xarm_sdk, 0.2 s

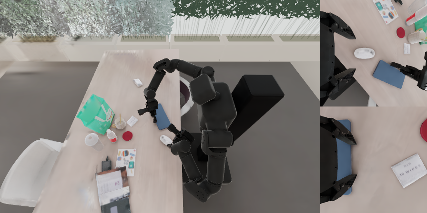R 388 -183 -15, 0 1 -100, 41 -91 -1, 108. L 209 73 86, 35 -24 -90, -57 -82 0, 108. Camera 280 528 1220, 3 -57 -82, -100 -5 0
right.set_servo_cartesian([388.0, -183.0, -14.6, -179.6, -0.3, 24.4])
right.set_gripper_position(850)
left.set_servo_cartesian([209.3, 72.5, 86.0, -180.0, -25.2, -35.0])
left.set_gripper_position(850)

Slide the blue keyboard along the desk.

right.set_servo_cartesian([371.7, -192.4, -15.6, -179.4, 0.2, 23.1])
left.set_servo_cartesian([209.1, 72.5, 85.8, -180.1, -25.2, -34.9])
